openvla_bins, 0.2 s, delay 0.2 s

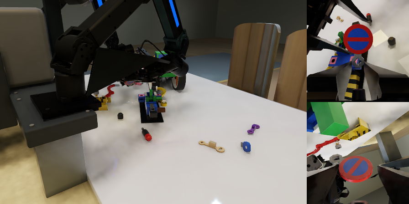R -81 -85 873, -83 31 47, -48 3 -88, 63. L -93 -82 928, 47 73 -50, -87 49 -8, 21. Camera 383, 0 -93 -37

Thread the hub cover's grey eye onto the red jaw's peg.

128 128 128 128 128 128 184 128 128 128 128 128 128 31
